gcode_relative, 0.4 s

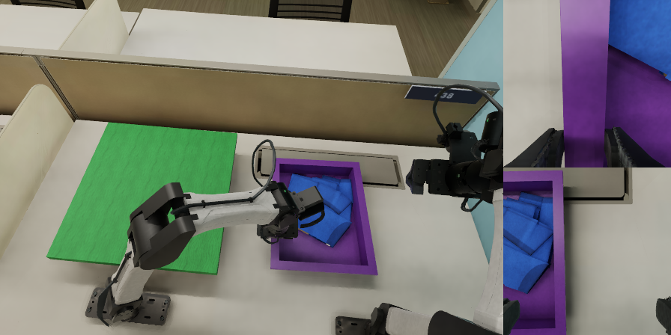R 276 -352 315, 46 1 -89, 2 -100 0, 81. L 230 -43 63, 20 -2 -98, 5 -100 3, 23. Camera -92 12 858, 55 3 -84, 10 -99 3

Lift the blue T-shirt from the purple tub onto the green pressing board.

T2 G91 G1 X-15.0 Y22.3 Z1.2 A-0.4 B-0.5 C0.0 S0.0
